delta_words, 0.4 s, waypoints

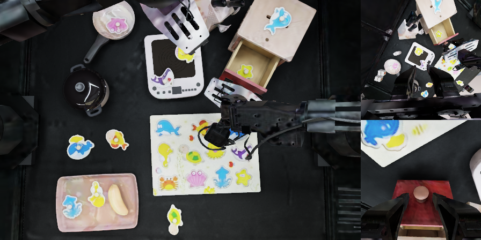R 164 611 114, 23 91 36, -88 3 48, 38. L 8 417 202, 25 95 18, 59 0 -81, 26. Camera 677, 2 100 7, 100 -2 0

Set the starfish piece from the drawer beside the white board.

R right 18 up 67 away 20 tipnear 13 tipleft 8 open 1 L right 0 tipaway 0 close 1
